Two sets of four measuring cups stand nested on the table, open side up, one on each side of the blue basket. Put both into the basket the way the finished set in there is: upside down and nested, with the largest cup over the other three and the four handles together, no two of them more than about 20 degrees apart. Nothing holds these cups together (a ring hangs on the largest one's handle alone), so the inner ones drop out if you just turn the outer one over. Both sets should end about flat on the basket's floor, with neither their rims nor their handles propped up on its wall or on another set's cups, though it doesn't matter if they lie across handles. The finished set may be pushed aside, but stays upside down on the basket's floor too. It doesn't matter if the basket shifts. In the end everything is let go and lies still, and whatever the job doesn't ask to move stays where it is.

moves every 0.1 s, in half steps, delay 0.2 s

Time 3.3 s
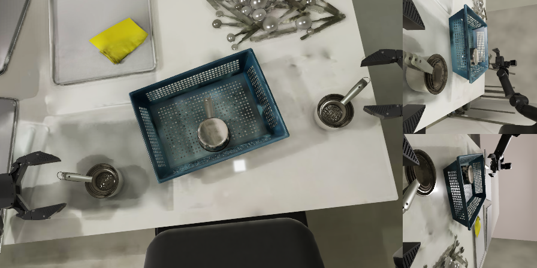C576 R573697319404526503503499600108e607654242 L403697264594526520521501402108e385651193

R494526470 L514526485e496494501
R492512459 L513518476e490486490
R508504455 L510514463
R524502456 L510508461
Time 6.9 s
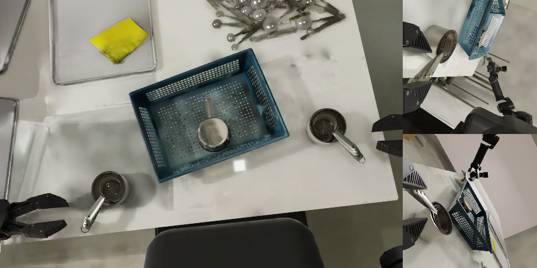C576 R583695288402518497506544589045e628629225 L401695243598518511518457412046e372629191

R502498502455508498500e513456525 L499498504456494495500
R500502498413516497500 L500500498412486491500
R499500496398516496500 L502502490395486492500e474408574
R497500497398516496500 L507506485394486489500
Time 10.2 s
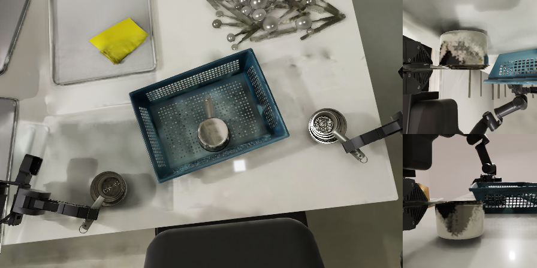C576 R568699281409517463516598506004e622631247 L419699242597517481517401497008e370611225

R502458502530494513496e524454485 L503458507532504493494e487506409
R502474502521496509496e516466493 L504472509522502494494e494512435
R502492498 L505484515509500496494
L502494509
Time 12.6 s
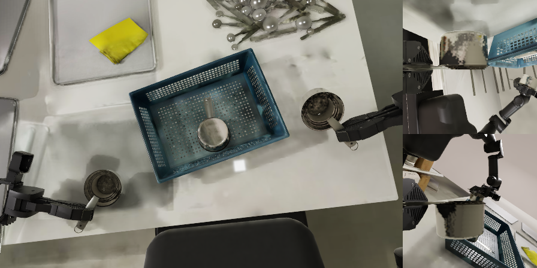C576 R556680286408524469500579561004e631609239 L419691242597517480513403480008e367611210

R447490509538494506496
R447494509536492506496
R445494510536494506496
R440494513538494506496
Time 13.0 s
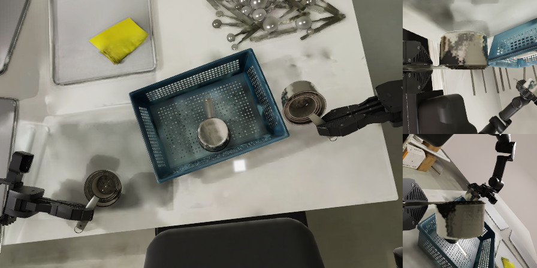C576 R546677289408528473495559581004e631607238 L419691242597517480513403480008e367611210

R442494514540492505496
R441496516540492505496
R441494516538492506496
R439496515538492506496
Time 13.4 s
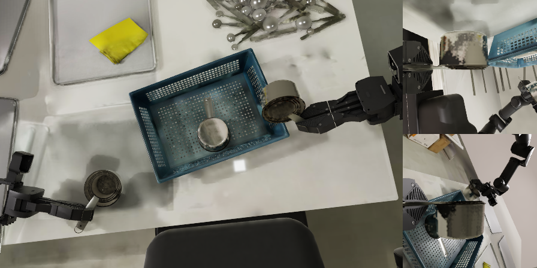C576 R535677291408533477489534593004e631611239 L419691242597517480513403480008e367611210

R439496517540492505496
R441496518538492504496
R441496518538490504496
R441498518538490502496e478558507
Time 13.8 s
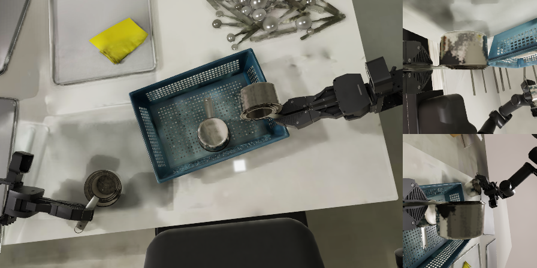C576 R525677294409536481484511598004e629618240 L419691242597517480513403480008e367611210

R438498519538490502496e474560507
R439500517538490504496
R441500518538490504496
R442502520538490502496
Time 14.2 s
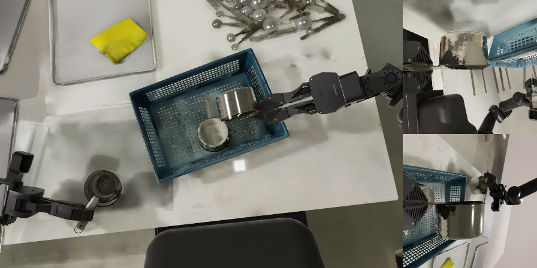C576 R512678298410541485475480595004e624629243 L419691242597517480513403480008e367611210

R441504518536490502496
R441506518536488502496
R441508518537488500496
R441508518537488500496
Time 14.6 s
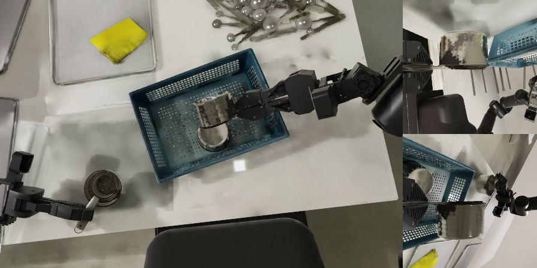C576 R501679301411544489467455583004e618638246 L419691242597517480513403480008e367611210

R441508518536488502496
R443512518535488499496
R443516516535486499496
R441516516537486500496e446536523
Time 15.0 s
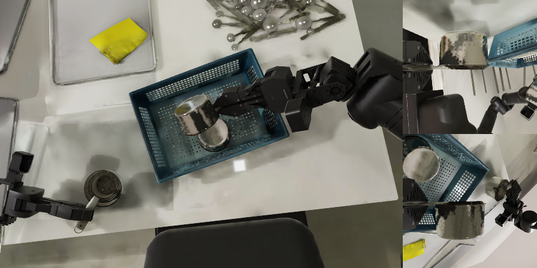C576 R490682304413548493459436565004e609646251 L419691242597517480513403480008e367611210

R443520516535486497496e446532523
R446522515535486499496
R450526516535484497496
R455538509534484495496
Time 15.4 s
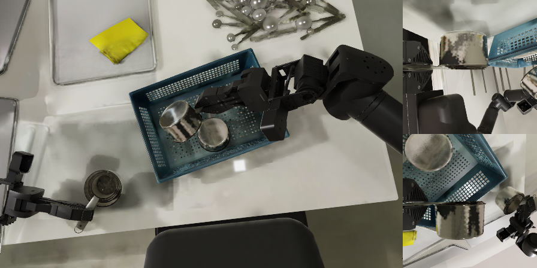C576 R479686307414552497452423541004e600651256 L419691242597517480513403480008e367611210

R457538509533484497496
R468544505531484497496
R477540503528486496496
R484530500519490498496
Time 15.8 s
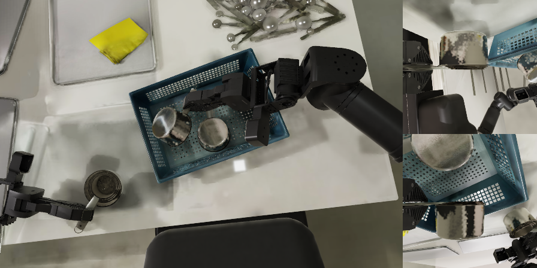C576 R471695309416555501446417514004e592654261 L419691242597517480513403480008e367611210

R486524499508494500496
R490522500
R492520500
R492516500
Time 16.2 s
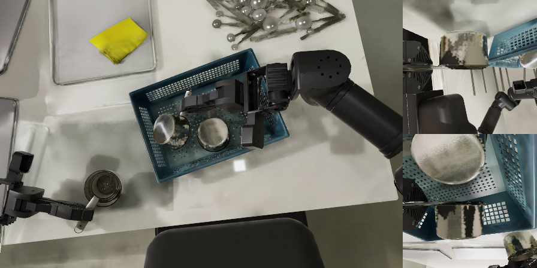C576 R469700309417556502444417501004e588654263 L419691242597517480513403480008e367611210

R494514499
R494512499
R494512499
R494514499
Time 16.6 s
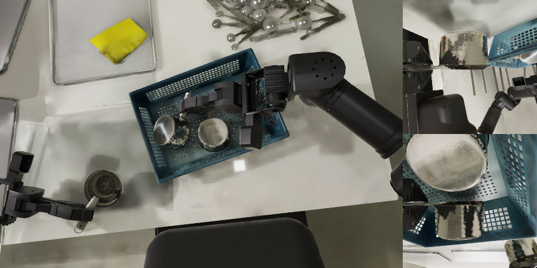C576 R468704310418557502443418501004e587655263 L419691242597517480513403480008e367611210

R494508499
R494504499
R497502497
R497502497
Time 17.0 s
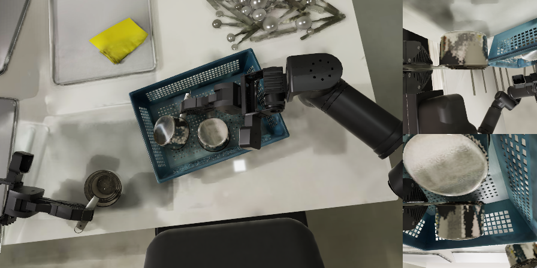C576 R468706310417556502444417501004e586655263 L419691242597517480513403480008e367611210

hold
hold
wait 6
R504502501500500500516 L500494500516496500494e507546413
R506502499500500500516 L500488502533494501494e516566370
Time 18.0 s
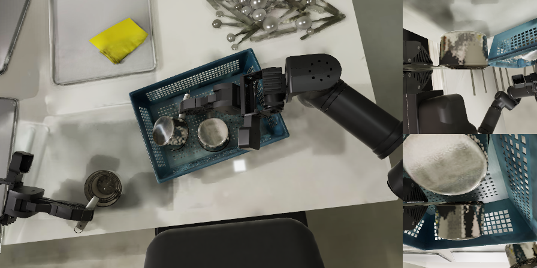C576 R467706309417556502444417501004e586655263 L419691242597517480513403480008e367611210

R510502500500502492521 L506474518542488497494
R514502501500502484514 L504468519543492499494
R510500500499500477517 L508472512539494500494
R508504502501498469512 L511470515538494502494
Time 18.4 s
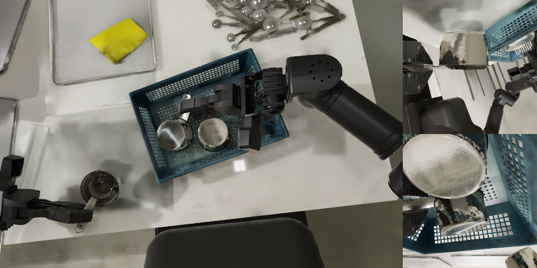C576 R468707309420560502440420502022e586655263 L419689242597521488515409461008e371621189

R502504502501498466515 L518470522540496505494
R498500502501498466510 L522470523540496505494e517504461
R500494502501500469508 L529472529540496507494e515502470
R502490502500500471500 L532474532538496506494
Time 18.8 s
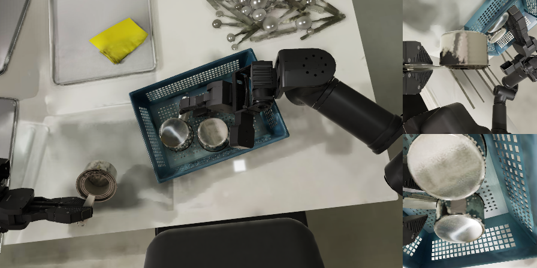C576 R471710309436577501423436502039e583654266 L422684246597525498519424438008e375625177

R508468500500500484500 L537476537538498506494
R514448501 L542478542539498509494
R527440506 L547482545539500509494
R531436509 L549482546537500508494
